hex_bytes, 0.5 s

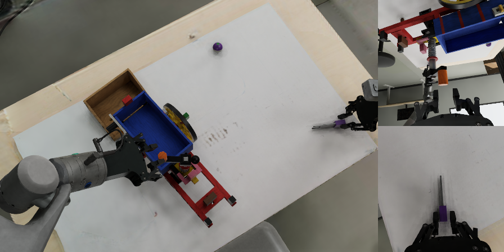R 395 1012 346, -67 73 -10, -14 1 99, 19. L -68 773 194, 62 71 33, -43 -5 90, 24. Camera 1038, 0 95 31, 100 0 0

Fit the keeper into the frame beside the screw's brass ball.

7EA7FB852800800800FFF800800800800800800AA3
